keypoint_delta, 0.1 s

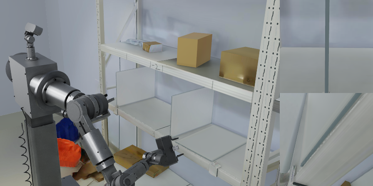R 235 944 1637, 66 20 73, 29 83 -48, 92. L -239 857 2245, 79 -18 58, 59 0 -80, 96. Base. Camera 961, 0 34 94, 100 0 0

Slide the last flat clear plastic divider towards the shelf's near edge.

R505510491503485496497503507 L500500500503500496498501504 B500500500
